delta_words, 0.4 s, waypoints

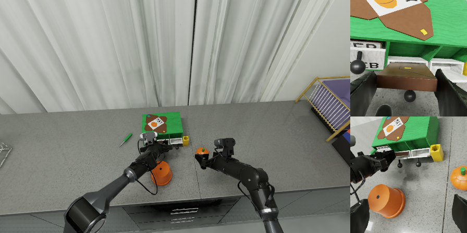R 124 624 346, -52 56 64, 84 44 31, 85. L -79 751 489, 13 60 79, 98 -19 -1, 58. Camera 854, 0 75 66, 100 0 0

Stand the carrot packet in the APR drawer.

R right 0 tipaway 0 open 1 L right 8 down 17 away 9 tipnear 1 ccw 6 tipleft 8 close 7
